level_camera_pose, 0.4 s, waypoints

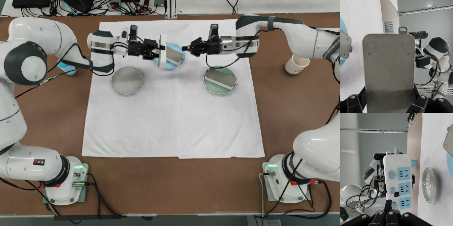R 63 825 659, -100 3 -5, 3 100 3, 0. L -45 847 655, 98 19 -3, 19 -98 -7, 71. Camera 1033, -1 93 36, 100 1 0
R516706415400503495503600503000 L489712414598519497519402493071

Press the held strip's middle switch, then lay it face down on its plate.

R513707417400500497500600500000 L492712417600499503499400501030
